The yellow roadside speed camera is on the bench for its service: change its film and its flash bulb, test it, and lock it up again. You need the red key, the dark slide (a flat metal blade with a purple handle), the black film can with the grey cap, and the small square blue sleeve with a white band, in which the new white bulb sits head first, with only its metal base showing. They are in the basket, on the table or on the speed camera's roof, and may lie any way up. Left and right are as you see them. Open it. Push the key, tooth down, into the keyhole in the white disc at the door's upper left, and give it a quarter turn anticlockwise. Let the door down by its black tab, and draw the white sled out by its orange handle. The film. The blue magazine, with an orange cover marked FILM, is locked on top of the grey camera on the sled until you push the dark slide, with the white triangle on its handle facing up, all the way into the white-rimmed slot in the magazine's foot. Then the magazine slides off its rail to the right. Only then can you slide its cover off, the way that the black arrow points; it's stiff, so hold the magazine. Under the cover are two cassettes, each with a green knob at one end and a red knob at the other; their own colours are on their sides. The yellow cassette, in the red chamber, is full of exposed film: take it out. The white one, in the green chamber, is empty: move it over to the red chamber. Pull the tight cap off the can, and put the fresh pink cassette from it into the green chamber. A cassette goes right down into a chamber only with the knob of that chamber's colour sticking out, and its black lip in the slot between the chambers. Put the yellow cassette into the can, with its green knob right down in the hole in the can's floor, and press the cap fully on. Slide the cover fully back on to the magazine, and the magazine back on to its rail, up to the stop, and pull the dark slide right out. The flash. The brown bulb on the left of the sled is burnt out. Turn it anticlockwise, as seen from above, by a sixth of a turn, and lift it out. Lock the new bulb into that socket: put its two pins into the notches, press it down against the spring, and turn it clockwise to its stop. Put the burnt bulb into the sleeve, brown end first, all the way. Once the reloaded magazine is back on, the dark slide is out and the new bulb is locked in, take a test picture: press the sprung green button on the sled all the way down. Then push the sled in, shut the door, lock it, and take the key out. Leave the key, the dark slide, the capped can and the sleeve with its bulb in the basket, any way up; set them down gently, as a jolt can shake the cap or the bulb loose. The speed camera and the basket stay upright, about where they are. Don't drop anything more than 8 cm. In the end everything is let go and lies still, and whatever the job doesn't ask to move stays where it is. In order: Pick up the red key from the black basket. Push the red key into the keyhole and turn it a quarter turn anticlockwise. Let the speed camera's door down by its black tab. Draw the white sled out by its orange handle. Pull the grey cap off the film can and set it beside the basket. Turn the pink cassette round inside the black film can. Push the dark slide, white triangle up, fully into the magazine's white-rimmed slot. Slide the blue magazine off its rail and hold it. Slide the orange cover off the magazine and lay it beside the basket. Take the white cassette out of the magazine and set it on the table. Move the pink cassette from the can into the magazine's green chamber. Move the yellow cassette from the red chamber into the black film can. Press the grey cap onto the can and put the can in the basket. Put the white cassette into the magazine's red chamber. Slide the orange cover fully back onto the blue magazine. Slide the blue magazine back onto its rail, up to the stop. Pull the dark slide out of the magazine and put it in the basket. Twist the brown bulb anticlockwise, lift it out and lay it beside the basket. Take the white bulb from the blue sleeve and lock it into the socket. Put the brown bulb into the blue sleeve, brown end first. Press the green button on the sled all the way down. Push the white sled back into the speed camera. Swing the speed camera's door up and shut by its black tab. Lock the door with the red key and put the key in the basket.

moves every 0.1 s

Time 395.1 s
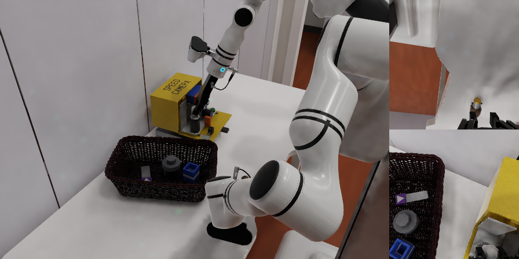C535 R501648487460592502504500600022e559525483 L533671427523564574404500530025e531580332

R501500500500510500490
R501501499501510500490
R501501499501510499490
R500500499500509499490
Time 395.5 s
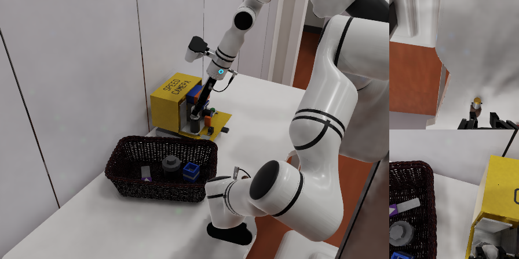C535 R501648487461592508519499598022e559525474 L533671427523564574404500530025e531580332

R501500499500509500490
R501501500500510500490
R501500500501510500490
R501500499501510500490
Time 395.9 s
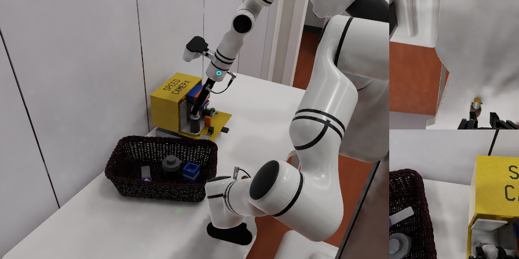C535 R501648487463592514534500594022e560527467 L533671427523564574404500530025e531580332

R501501499501509500490
R501501499500509499490
R501501499500509499490
R501501499500505500490e502504491 Le499499500
